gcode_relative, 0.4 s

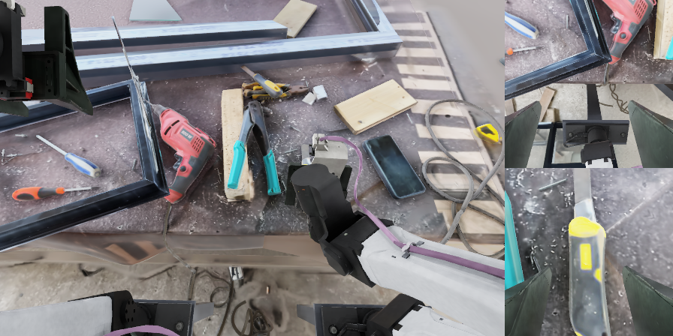R 286 -121 37, 83 -5 -55, -6 -100 0, 70. L 275 275 316, 46 -1 -89, 2 -100 2, 87. Camera 52 1 570, 46 2 -89, 2 -100 -1

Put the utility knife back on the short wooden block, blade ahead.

T1 G91 G1 X-0.8 Y-0.1 Z-8.0 A-0.2 B0.4 C-0.2 S70.5
